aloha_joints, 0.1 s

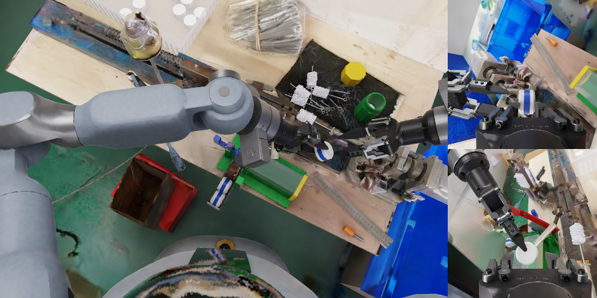R joints -109 -33 32 94 91 5 -61, 360 -246 252, -7 79 -61, 82 -31 -48, 51. L joints -6 -64 54 -105 16 -5 46, 352 -205 236, -2 -72 -69, -16 69 -71, 27. Camera 116 -6 1044, 27 2 -96, 7 -100 0
[-0.097, -1.125, 0.948, -1.828, 0.278, -0.093, 0.801, 0.26, -1.899, -0.583, 0.567, 1.634, 1.592, 0.091, -1.060, 0.50]

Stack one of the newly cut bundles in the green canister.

[-0.099, -1.127, 0.950, -1.828, 0.276, -0.090, 0.801, 0.15, -1.898, -0.582, 0.565, 1.644, 1.589, 0.092, -1.050, 0.51]
